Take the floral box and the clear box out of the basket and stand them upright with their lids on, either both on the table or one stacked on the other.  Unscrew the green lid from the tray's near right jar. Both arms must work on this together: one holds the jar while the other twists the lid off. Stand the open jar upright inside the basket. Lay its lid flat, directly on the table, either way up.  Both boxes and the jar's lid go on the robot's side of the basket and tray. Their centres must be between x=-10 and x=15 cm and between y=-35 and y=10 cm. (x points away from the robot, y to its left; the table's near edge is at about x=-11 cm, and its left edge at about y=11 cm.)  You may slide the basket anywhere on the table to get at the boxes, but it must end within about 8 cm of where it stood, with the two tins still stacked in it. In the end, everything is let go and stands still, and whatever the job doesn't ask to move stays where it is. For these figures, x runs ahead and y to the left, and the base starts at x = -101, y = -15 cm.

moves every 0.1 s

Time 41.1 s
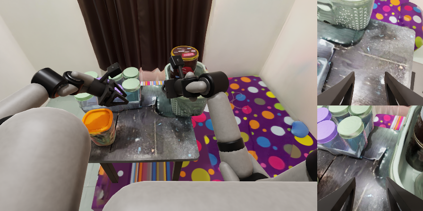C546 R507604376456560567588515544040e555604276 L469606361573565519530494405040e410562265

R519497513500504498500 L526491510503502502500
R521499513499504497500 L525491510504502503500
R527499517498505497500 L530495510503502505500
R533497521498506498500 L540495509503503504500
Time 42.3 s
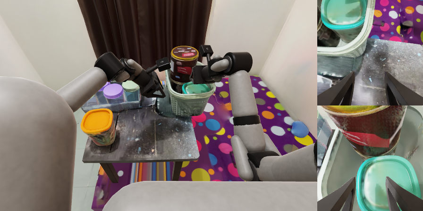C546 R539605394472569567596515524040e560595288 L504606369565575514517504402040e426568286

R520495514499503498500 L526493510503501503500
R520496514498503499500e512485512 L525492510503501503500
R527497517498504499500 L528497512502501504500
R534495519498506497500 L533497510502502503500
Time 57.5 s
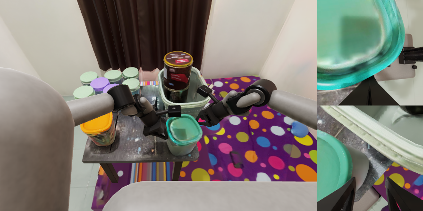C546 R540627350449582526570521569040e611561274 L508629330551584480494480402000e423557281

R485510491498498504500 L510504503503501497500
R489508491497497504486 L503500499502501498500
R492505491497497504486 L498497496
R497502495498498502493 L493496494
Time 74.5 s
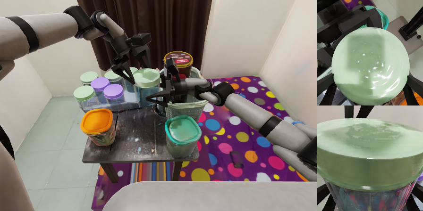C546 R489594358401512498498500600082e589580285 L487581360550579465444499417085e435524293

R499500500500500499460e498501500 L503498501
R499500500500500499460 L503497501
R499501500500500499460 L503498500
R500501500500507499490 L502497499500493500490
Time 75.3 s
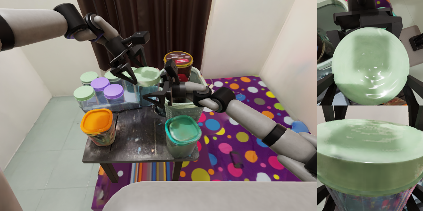C546 R488593360403512522522499598082e592584280 L486580360559579482471500404084e429517285

R501503500499517500490 L502496495499482500490
R501503500499517499490 L502495495500482500490
R501503499499516499490 L502495494500482500490
R501504499499516499490 L503495494499482500490
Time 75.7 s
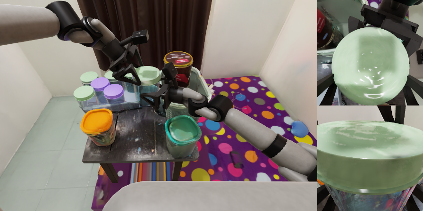C546 R488592360411511545545499589082e592587275 L486579359561579500500500400084e426512278

R502504500499517499490 L503496494499481500490
R501504499499517499490 L503495494500481499490
R500502499499517500490 L502496494500482500490
R498495500501516501490 L500500494498481501490
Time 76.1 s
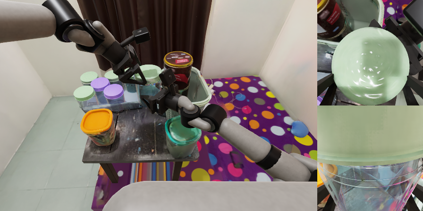C546 R490596361426514566566499575082e589592271 L488578358560579517528499404084e425509273

R497494498501515501490e476521486 L499499496499481501490
R498495498500509501490e480519486 L500496496500490501490
R497496498499503502490 L499494497
R501497502 L499493499
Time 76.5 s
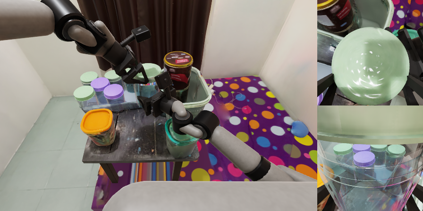C546 R489596360433514573573500568082e583598267 L487576357556579525540500408084e425507270

R500495502 L500494499
R501495501e494505495 L500497498
R501496501e494505494 L500498498
R499496499 L501499498
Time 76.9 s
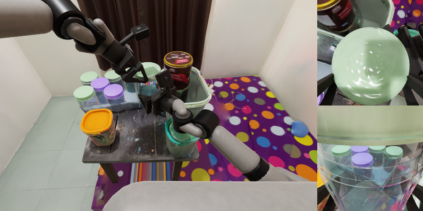C546 R490595361434513574574500567082e582599266 L487575357556579525540500408084e425507270

R498497499 L501499498
R498496499 L501499498
R498496499 L501499498
R498497499 L501499498
R498497499 L501499498
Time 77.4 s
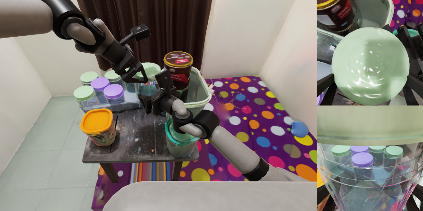C546 R489595361434513574574500567082e582599266 L487575357556579524540500408084e425507270

R498497499 L502499499
R498497499 L501498500
R499497499
R499497499
R499497499
R499497500
R499497500
R499498499
R499498499
R500498500
R500498500 L500493500
R499498499 L500486500
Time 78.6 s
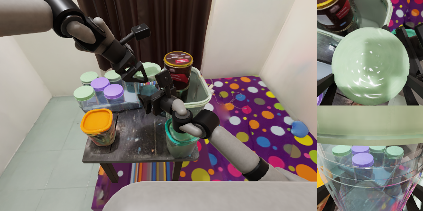C546 R489595360433513573574500567082e582599266 L487574357556580524540499408084e425506269

R513498505500497500490 L497488499500494500490
R527498511501494500490e517494495 L493494497500489499490
R537499516501494499490e523491495 L489500495500487500490
R522501507499496500490 L490502496500491500490
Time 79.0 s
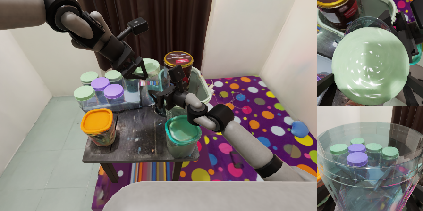C546 R499595365429514569570499572082e587597265 L486571356554579530550499414084e424505266

R521500506500495500490 L492504496500491500490
R527496510500493501490 L491504495500488500490
R538500516500495499490 L490506492499488501490
R523500510500496499490 L492504496500492501490
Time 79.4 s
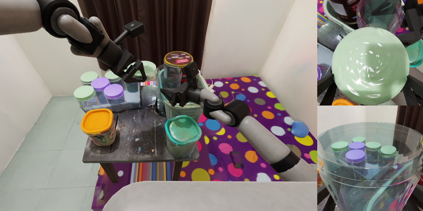C546 R510595369424513563564500577082e594594264 L484572354549579537561499421084e423505264

R523499509500496500490 L496516492500495500490
R529497512500494501490 L499529487500496500490
R537496517501494499490 L501537483499497500490
R524499511501496499490 L500525489
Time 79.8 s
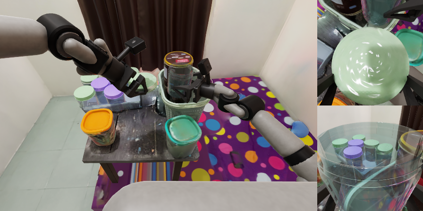C546 R521595373419514557557500582082e598590265 L484582349547579538565498424084e422507263

R523497510501496500490 L500523491500497500490
R528496511500494500490 L500528490501497500490
R537495518501495499490 L501537484500497500490
R525495512501496500490 L499527489e494513503
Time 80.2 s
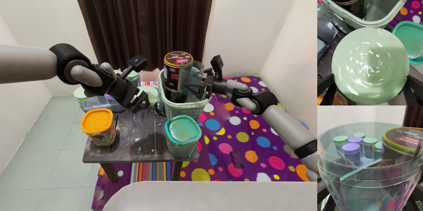C546 R531596377415514551551500586082e601587267 L485593344547579540567498426084e421511265

R509495504 L500524491e494514504
R501494500 L500528491501497501490
R501494501 L501535486500497500490
R501494501 L502527487
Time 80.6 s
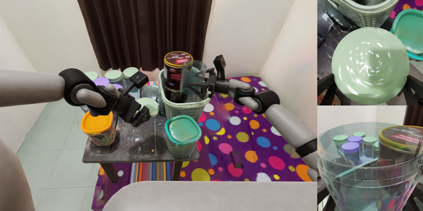C546 R533596378414514550550501586082e601586267 L485604340545579541569498428084e419516267

R501494501 L503526492
R501494501 L502530496501499501490
R501494501 L500540492
R501496501 L499530492
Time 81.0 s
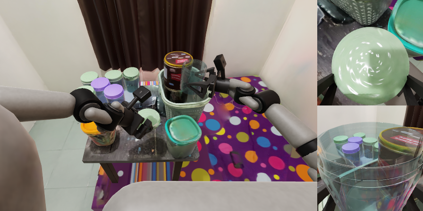C546 R533595378414513550550501586082e601586268 L487616337545579541569498428084e419523271

R501497501 L499527498
R501498500 L498532502
R501498500 L498540499
L500529496
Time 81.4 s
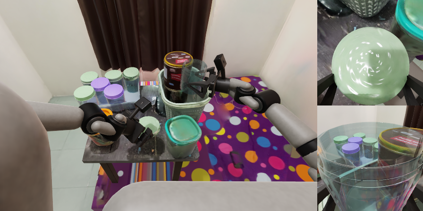C546 R533595378414513550550500587082e601586268 L487627337545579542570499428084e420530275

R500498501 L500528497
R500498501 L498533500
L498538499e502530507
L500527498e501524503
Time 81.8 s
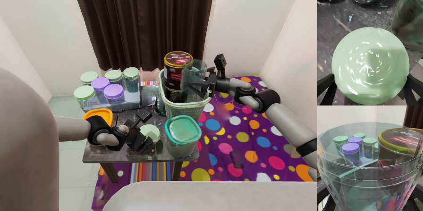C546 R533595378414513550550500587082e601586268 L487639336545579541569498428084e421539278

L500522499
L498521500
L499517504
L500515501
